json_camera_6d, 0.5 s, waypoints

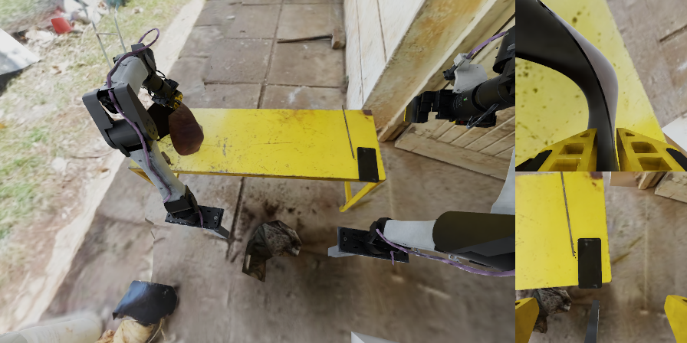R 438 -134 481, 14 0 99, 98 10 -14, 94. L -329 -284 795, 15 10 98, 49 -87 2, 14. Camera 707, -8 -44 -90
{"right": {"position": [0.438, -0.134, 0.481], "rotation": [0.100, -0.995, -0.015, 0.985, 0.101, -0.143], "gripper": 0.094}, "left": {"position": [-0.329, -0.284, 0.795], "rotation": [-0.860, -0.478, 0.178, 0.489, -0.872, 0.020], "gripper": 0.014}}

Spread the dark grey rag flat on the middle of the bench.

{"right": {"position": [0.437, -0.134, 0.481], "rotation": [0.100, -0.995, -0.015, 0.985, 0.101, -0.143], "gripper": 0.094}, "left": {"position": [-0.331, -0.286, 0.751], "rotation": [-0.856, -0.483, 0.185, 0.495, -0.868, 0.028], "gripper": 0.040}}
